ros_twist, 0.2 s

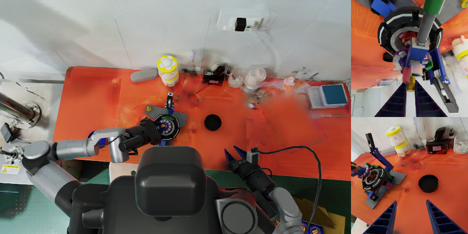R 226 -279 214, 82 42 -39, 32 -90 -29, 50. L 338 20 195, 43 -51 -75, 85 50 14, 14. Camera 41 -34 1244, 31 0 -95, -1 -100 0

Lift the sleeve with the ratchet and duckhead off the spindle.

right_twist: {linear: {x: 0.000, y: 0.000, z: 0.000}, angular: {x: 0.00, y: 0.00, z: 0.00}}
right_gripper: {position: 0.050}
left_twist: {linear: {x: -0.001, y: 0.001, z: 0.015}, angular: {x: 0.00, y: 0.00, z: 0.00}}
left_gripper: {position: 0.000}
